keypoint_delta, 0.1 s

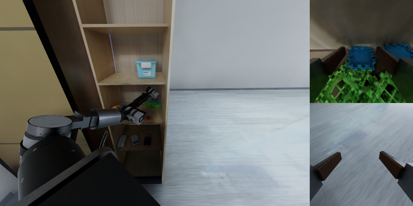R 778 794 118, 49 66 56, 75 0 -66, 74. L -70 557 1098, -3 72 70, 100 3 1, 58. Base. Head 40 29. Camera 584, 0 48 88, 100 1 0

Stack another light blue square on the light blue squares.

R500500500 L500502500505500501496500501 B500500500
